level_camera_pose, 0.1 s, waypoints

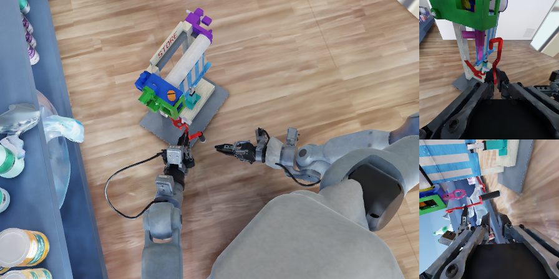R 29 1244 325, -92 33 20, 28 93 -23, 18. L -71 1181 355, 17 37 91, 98 -15 -12, 7. Camera 1433, 0 96 27, 100 0 0
R507811331408533520528593477018 L482795339517537591598485488007

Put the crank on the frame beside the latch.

R507811331408533520528593477019 L485800344523544587597487481000
